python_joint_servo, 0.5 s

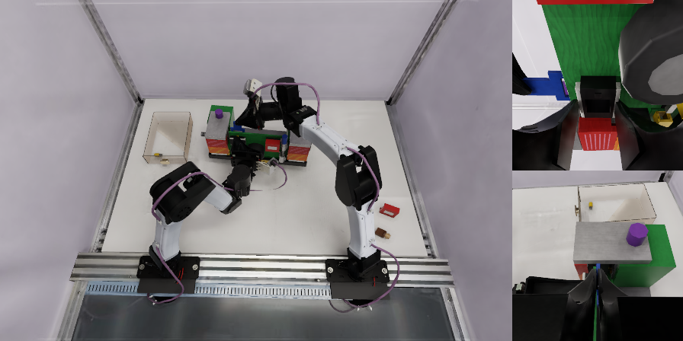R joints 29 121 105 -5 -53 -19, 431 85 235, 9 97 -22, 100 -9 2, 3. L joints -46 114 41 72 -41 89, 404 89 143, 100 -9 0, 0 -1 -100, 39. Camera -173 12 956, 50 1 -87, 2 -100 -1
right.servo_j([0.514, 2.117, 1.830, -0.092, -0.932, -0.330])
right.gripper.move(0.003)
left.servo_j([-0.804, 1.985, 0.722, 1.256, -0.707, 1.554])
left.gripper.move(0.039)

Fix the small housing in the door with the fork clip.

right.servo_j([0.519, 2.144, 1.826, -0.116, -0.911, -0.358])
right.gripper.move(0.000)
left.servo_j([-0.794, 1.985, 0.725, 1.256, -0.688, 1.560])
left.gripper.move(0.000)
